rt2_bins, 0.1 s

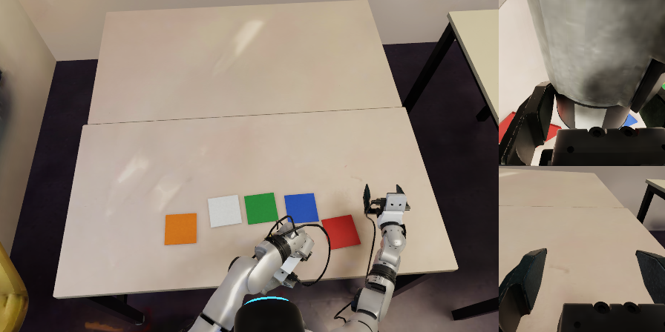R 429 -362 101, 99 -9 -11, -8 -100 3, 82. L 283 -85 39, 25 -3 -97, 58 80 12, 68. Camera -18 41 1085, 48 -2 -88, -5 -100 0

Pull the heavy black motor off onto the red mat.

0 128 128 128 128 128 128 0 129 128 129 128 127 128 0
